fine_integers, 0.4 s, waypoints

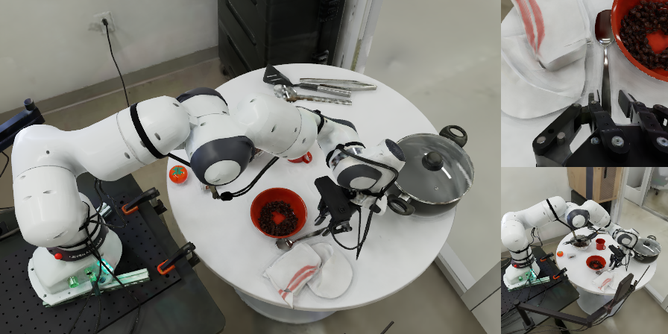R 566 -227 29, -46 10 -88, 22 98 0, 32. Camera 48 -615 1272, 32 45 -83, 82 -57 0
56552,-22728,2923,-2869,-26342,-747,3230

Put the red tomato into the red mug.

58372,-21874,8841,-1865,-26695,-483,8212
